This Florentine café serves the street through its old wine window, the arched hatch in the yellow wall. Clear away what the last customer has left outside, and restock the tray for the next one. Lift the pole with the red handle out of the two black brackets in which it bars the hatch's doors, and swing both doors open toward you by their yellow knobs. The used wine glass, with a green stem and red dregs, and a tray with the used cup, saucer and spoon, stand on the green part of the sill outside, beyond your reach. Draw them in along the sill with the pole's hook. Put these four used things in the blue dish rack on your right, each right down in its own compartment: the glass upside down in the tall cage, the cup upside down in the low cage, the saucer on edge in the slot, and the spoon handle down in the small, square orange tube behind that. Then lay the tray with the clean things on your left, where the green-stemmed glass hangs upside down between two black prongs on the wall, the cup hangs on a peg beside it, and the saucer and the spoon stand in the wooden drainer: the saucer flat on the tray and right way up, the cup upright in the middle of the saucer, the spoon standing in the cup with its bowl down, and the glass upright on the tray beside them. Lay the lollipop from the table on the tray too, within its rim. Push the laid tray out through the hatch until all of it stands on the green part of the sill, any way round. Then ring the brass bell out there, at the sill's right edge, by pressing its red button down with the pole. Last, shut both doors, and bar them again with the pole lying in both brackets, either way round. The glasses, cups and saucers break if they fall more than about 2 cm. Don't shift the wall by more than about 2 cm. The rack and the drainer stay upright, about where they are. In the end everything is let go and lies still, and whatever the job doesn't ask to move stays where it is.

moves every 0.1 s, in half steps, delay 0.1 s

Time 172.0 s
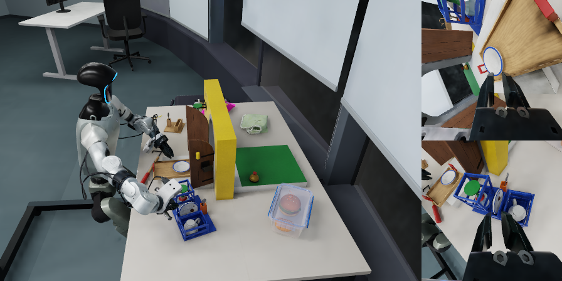C534 R468696440542567561565524428014e417660446 L456705519560564453448576539013e407694577

L504496504
L503496503
L501496501
hold
hold
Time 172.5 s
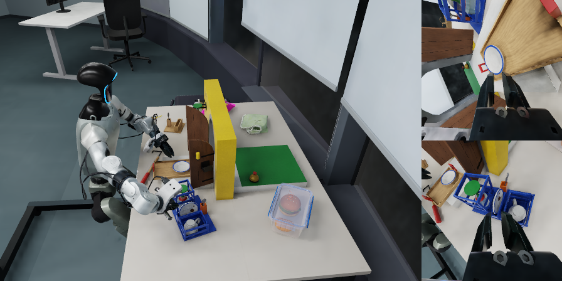C534 R468696440542567561565524428014e417660446 L457705519561564454449577539013e407694578

hold
hold
R489482511508500497512 L497494528492492500521
R479462524517500494512 L496488558483486500521
R483456528520500491507 L495486554483488500513
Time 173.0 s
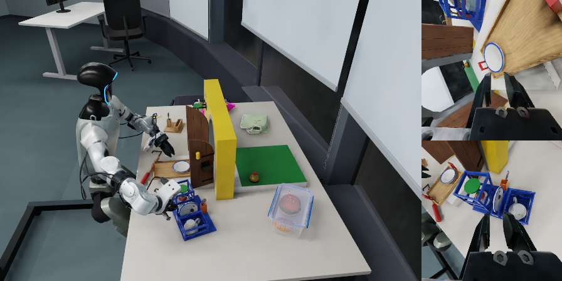C534 R464696439542567561564526427025e413659444 L457705525564562455448578534032e404694580

R495460557530498484500 L499492552477486500500
R489472568537498483500 L502504558470480502500
R491474555530498484500 L502510549477482503500
R498462565534498480500 L506502548475482500500
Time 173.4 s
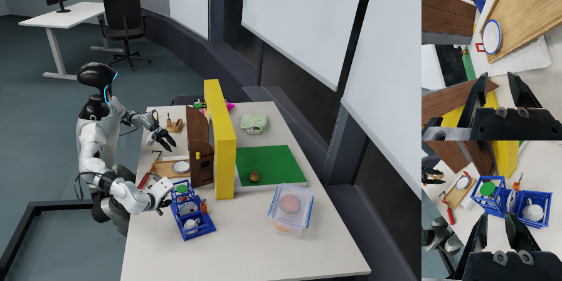C534 R460694449543554572566536434025e403657440 L457705535569557455444581517033e393693587

R494464567535500478500 L505502558470478502500
R484466579541500478500 L498510576465472505500
R487458588545500474500 L496504578463472503500
R489458588544498473500 L488498572465472502500
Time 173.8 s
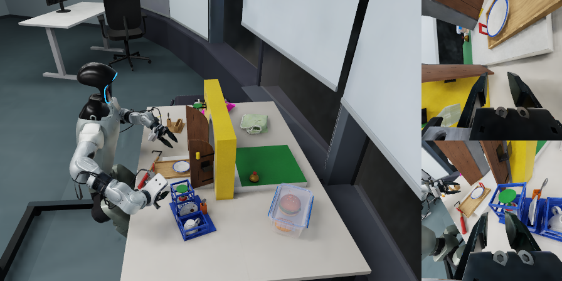C534 R456693460547536581568544441025e396656438 L457706547575550457442581494033e382692590

R488460586541498473500e469520495 L484494568466474503500e432496495
R493468564530500479500e473528496 L488492547475482503500e453502491
R488474561524498481500 L486490543476482502500
R486476568521494479500 L481494543476482504500
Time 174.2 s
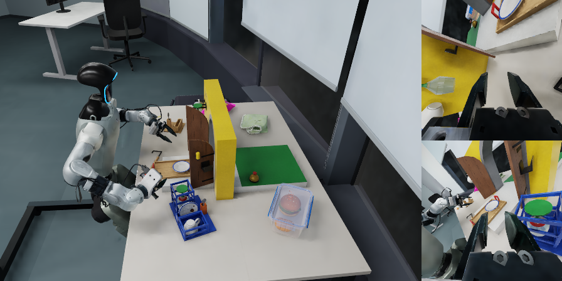C534 R454689472550513586573548451025e391659438 L455705556580545459443578474033e372691589

R481484571521494481500 L475498543475482506500
R479492575514492483500 L476492541473482504500
R479496578507488482500 L472492543473482504500
R477500581504486482500 L471492541473482504500
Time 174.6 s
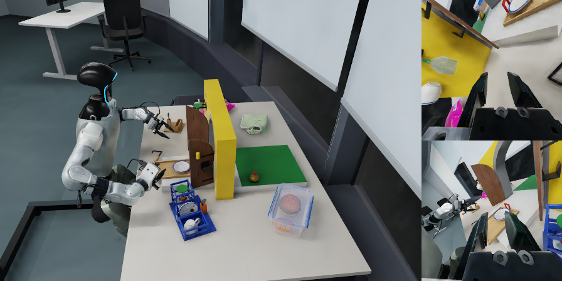C534 R451687485546499589580544459025e389665438 L450705564583542463445571457033e365690587

R472496579510486487500 L465490547470480504500
R470490579516484496500 L462488553468478507500
R475488560514486500500 L471490541475482506500
R478482540520488508500 L472490545472480506500
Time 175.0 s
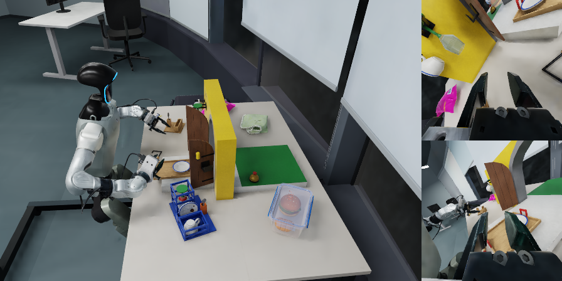C534 R447686498538489592585542470025e390671440 L445703573586538467450562440033e357688584

R478478526527492515500 L467494554468478507500
R479468519536492521500e486520506 L461496568460474509500
R480464511540494522500 L465494572460472509500
R487474504527496515500 L470494577460470509500
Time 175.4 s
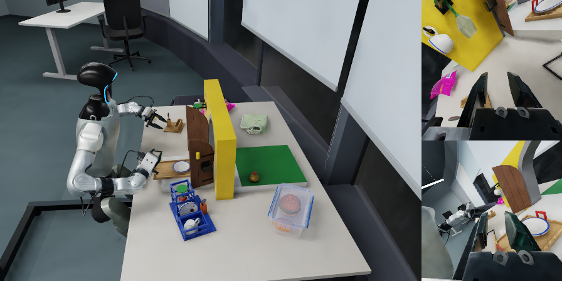C534 R444683502535478591582555482025e389674440 L440701583589536473457548423033e353687582

R493484501514498508500 L472498579460470509500
R497492500506498503500 L474502584460470509500
R497494500 L477504586460470509500
R497494500 L480502584460470509500
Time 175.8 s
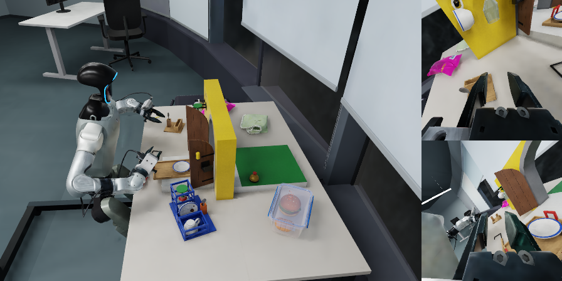C534 R443681502535474590580558486025e389675441 L437701596592535480470528409033e353686582

R499494499 L485502575466474509500
R499494499 L486502562472478506500
R499496499 L489502540482486504500
L489502534486488503500
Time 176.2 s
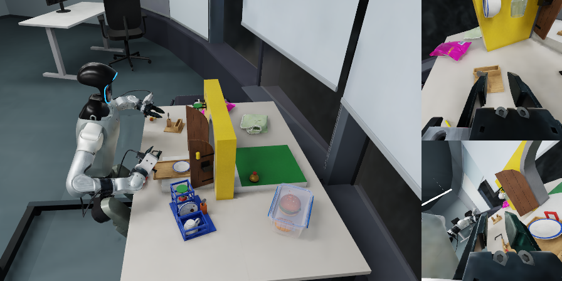C534 R443681502535473590580558486025e388675441 L435701606593535486481513403033e354686584

L492502531486490503500
L492502534486490503500
L492502528487492504500
L492500526489492503500
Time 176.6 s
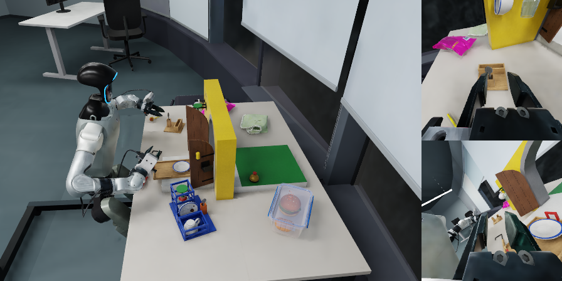C534 R443681502535473590580558486025e388675441 L435702611593536488485507401033e356686585

L493500524490492501500
L493500524490492501500
L493500524492492503500
L493498518493494501500
